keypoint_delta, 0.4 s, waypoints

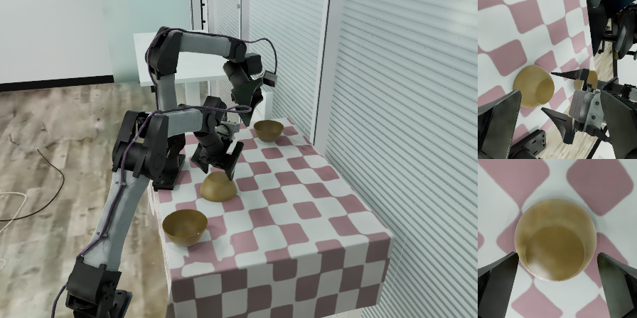R -61 652 1041, 27 84 47, 87 0 -48, 86. L 27 514 1154, 45 57 -69, -8 -75 -66, 86. Camera 725, 0 50 86, 100 0 0

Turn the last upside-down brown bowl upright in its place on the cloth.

R499507501496498504504500500 L500500500500497498499503505
